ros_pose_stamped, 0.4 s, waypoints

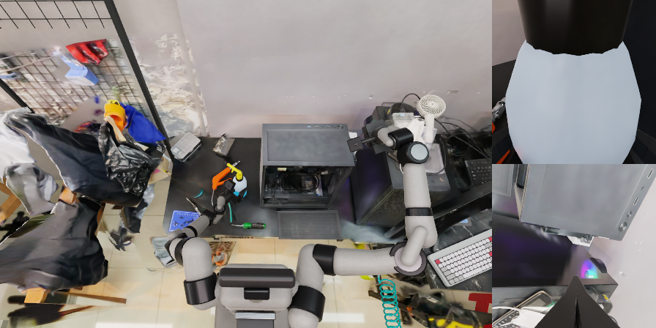R 488 -401 563, 40 7 -91, 86 32 40, 0. L 537 68 100, 74 -63 -21, -65 -76 1, 69. Camera -107 11 1437, 50 2 -87, 2 -100 -2
right_pose: {position: {x: 0.4884, y: -0.4006, z: 0.5634}, orientation: {x: 0.564, y: 0.799, z: 0.147, w: 0.148}}
right_gripper: {position: 0.0000}
left_pose: {position: {x: 0.5371, y: 0.0681, z: 0.0999}, orientation: {x: 0.730, y: -0.265, z: 0.590, w: 0.220}}
left_gripper: {position: 0.0692}

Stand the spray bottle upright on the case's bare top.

right_pose: {position: {x: 0.4900, y: -0.3996, z: 0.5728}, orientation: {x: 0.561, y: 0.798, z: 0.153, w: 0.157}}
left_pose: {position: {x: 0.5447, y: 0.0710, z: 0.1159}, orientation: {x: 0.722, y: -0.263, z: 0.602, w: 0.217}}
left_gripper: {position: 0.0282}
